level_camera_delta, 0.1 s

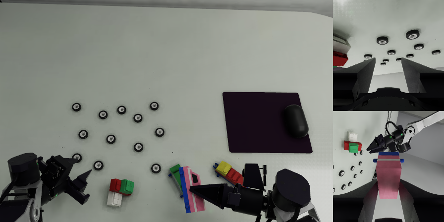R 69 675 159, -96 14 23, -20 -95 -25, 31. L -221 817 252, 40 68 61, -81 -5 58, 47. Camera 885, 1 89 46, 100 -1 0

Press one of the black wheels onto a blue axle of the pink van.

R503501488499498503486 L504514499496502499499
